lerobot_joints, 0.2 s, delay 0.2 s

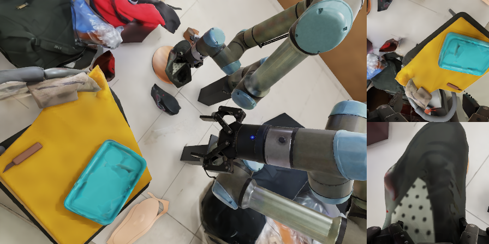R joints 67 -73 156 -173 -90 -125, 302 -178 267, 0 0 -100, -97 -23 0, 71. L joints 73 -127 111 -103 -82 -15, 367 266 776, 49 0 -87, -2 100 -1, 88. Camera 603 389 1247, -36 -27 -89, -86 -28 43
{"right_j1.pos": 67.4, "right_j2.pos": -73.1, "right_j3.pos": 155.8, "right_j4.pos": -173.2, "right_j5.pos": -89.8, "right_j6.pos": -125.3, "right_grip.pos": 81, "left_j1.pos": 73.3, "left_j2.pos": -127.5, "left_j3.pos": 111.2, "left_j4.pos": -102.5, "left_j5.pos": -82.4, "left_j6.pos": -15.4, "left_grip.pos": 100}

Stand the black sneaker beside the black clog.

{"right_j1.pos": 73.2, "right_j2.pos": -66.2, "right_j3.pos": 150.6, "right_j4.pos": -174.8, "right_j5.pos": -89.8, "right_j6.pos": -131.0, "right_grip.pos": 36, "left_j1.pos": 73.3, "left_j2.pos": -127.5, "left_j3.pos": 111.2, "left_j4.pos": -102.5, "left_j5.pos": -82.4, "left_j6.pos": -15.4, "left_grip.pos": 100}
